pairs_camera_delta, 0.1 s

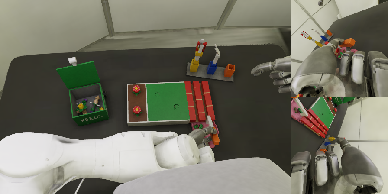R 326 -71 648, -83 18 53, -56 -12 -82, 26, tips -49 -73 197, -46 -106 197, -28 -73 100, -8 -77 94, 10 -85 84. L 215 118 694, 89 -34 31, 3 72 69, 16, tips -46 80 192, -46 105 190, -28 77 99, -7 79 94, 11 86 83. Camera 766, 0 -45 -89

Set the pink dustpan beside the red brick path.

R: position x=+0 y=+0 z=+0 rotation rx=-0.1 ry=+0.0 rz=+0.0 grip=+2 thumb thumb_x=+0 thumb_y=+0 thumb_z=+0 index index_x=+0 index_y=+0 index_z=+0 little little_x=+0 little_y=+0 little_z=+0 | L: position x=-2 y=-11 z=-22 rotation rx=+0.0 ry=+0.0 rz=-0.1 grip=-16 thumb thumb_x=+0 thumb_y=+0 thumb_z=+0 index index_x=+0 index_y=+0 index_z=+0
